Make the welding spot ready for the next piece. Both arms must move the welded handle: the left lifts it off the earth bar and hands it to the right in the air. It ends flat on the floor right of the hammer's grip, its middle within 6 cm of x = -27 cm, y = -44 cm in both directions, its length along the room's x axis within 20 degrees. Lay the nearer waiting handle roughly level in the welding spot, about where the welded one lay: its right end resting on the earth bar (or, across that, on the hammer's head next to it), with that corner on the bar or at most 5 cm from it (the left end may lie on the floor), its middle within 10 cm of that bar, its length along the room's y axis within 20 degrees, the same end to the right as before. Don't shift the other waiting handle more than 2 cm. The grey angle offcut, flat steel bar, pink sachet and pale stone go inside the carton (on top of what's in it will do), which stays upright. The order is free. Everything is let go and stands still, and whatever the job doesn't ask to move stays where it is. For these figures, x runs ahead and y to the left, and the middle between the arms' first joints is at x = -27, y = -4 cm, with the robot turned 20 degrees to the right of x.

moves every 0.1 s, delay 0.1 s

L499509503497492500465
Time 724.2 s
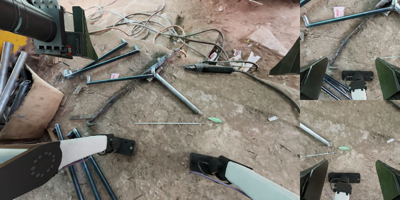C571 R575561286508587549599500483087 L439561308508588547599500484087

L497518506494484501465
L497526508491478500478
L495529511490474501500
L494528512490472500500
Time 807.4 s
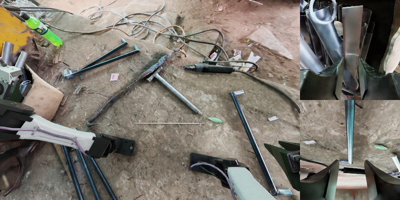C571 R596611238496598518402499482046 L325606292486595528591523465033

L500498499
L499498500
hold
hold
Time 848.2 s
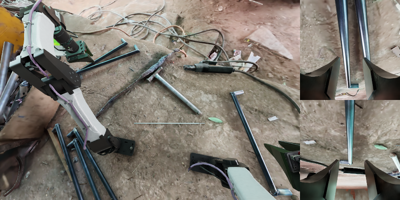C571 R596611238496598518402499482046 L400617352491600503468494594041

L513501495498501494500
L512501495498501495500
L512501495498501495500
L510501495498501496500
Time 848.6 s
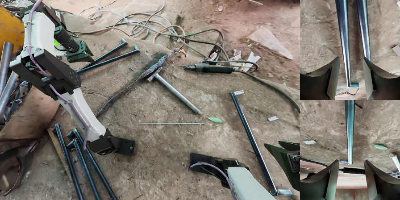C571 R596611238496598518402499482046 L401617352493600503468494594041

L509501495498501497500
L506501496498500498500
L503501496
L500499498
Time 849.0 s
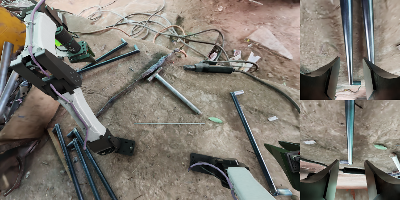C571 R596611238496598518402499482046 L404618351496600502468497595041

hold
L499498500
L499497500
L498498500
L498498501
L499497501
L499497501
L499497501
L499497501
L500507503498499501505
L501516505496498502505
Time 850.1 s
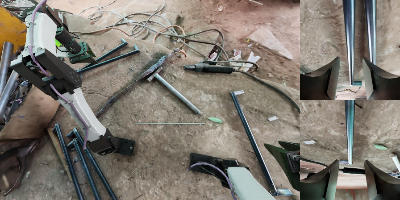C571 R596611238496598518402499482046 L404618351497600501468498595042

L501516506496498502500
L501525504495498501500
L499527500495498501500
L496526499496498502500
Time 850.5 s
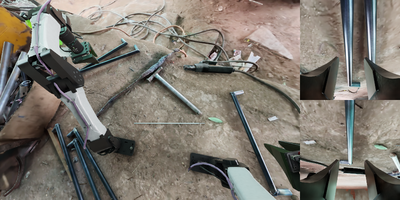C571 R596611238496598518402499482046 L406621352497600499466500594046

L495525500497499502500
L494522504499500503500
L493519506501500504500
L494519504501500504500
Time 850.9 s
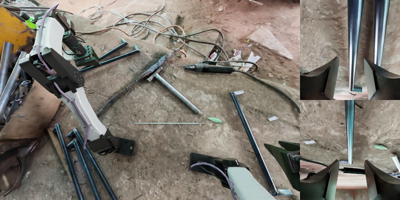C571 R596611238496598518402499482046 L406625350499600495465505594046

L494518503501500504500
L493512505503500505500
L492506508505500505500
L492500509505500505500
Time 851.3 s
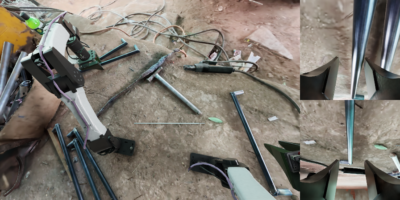C571 R596611238496598518402499482046 L407633348500600491465509593046

L492494510506500506500
L492493509505500505500
L492492508505500505500
L492492508505501505500
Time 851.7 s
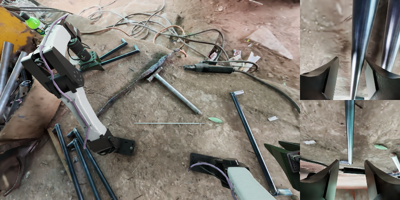C571 R596611238496598518402499482046 L407634349500600491465508593046

L492492508505501505500
L493493506504500505500
L495493504503500504500
L498495502
